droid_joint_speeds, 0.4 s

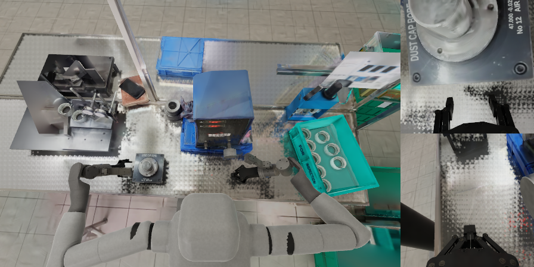R joints 20 81 -46 -116 56 14 54, 264 -124 101, -6 86 -50, 95 -10 -29, 0. L joints 69 70 -58 -102 -12 -15 -68, 298 430 44, 25 -42 -87, -96 1 -28, 58. Camera 77 26 1145, 37 2 -93, 3 -100 -1

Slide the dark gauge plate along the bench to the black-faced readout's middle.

[-0.05, 0.39, 0.01, 0.30, 0.15, -0.40, 0.38, 1.00, 0.01, 0.01, -0.05, -0.02, -0.11, 0.07, -0.16, 0.01]
